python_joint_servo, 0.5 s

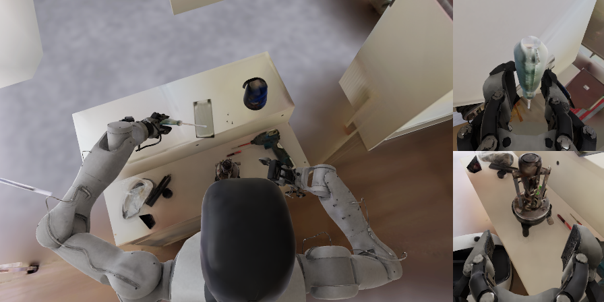R joints -88 -38 80 -118 -37 -46 29, 340 -104 164, 25 91 -34, 97 -26 0, 94. L joints 22 -30 -26 -93 -98 44 8, 555 243 195, 55 -43 -71, 75 -11 65, 31. Camera 70 16 1243, 32 -1 -95, -4 -100 -1
right.servo_j([-1.529, -0.667, 1.390, -2.066, -0.639, -0.808, 0.504])
right.gripper.move(0.094)
left.servo_j([0.379, -0.519, -0.455, -1.622, -1.716, 0.767, 0.136])
left.gripper.move(0.031)

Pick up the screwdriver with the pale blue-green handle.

right.gripper.move(0.093)
left.servo_j([0.304, -0.540, -0.333, -1.615, -1.323, 0.618, -0.248])
left.gripper.move(0.000)
